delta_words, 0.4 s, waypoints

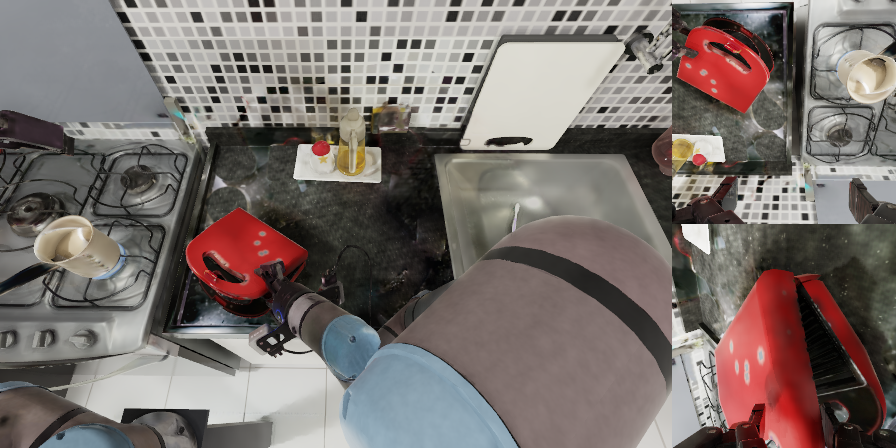R -160 688 241, -60 60 53, 11 71 -69, 48. L -386 333 300, 2 88 48, -100 0 4, 88. Camera 948, -1 87 48, 100 1 0

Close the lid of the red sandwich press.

R left 5 down 30 near 10 tipaway 11 ccw 9 tipright 7 close 1
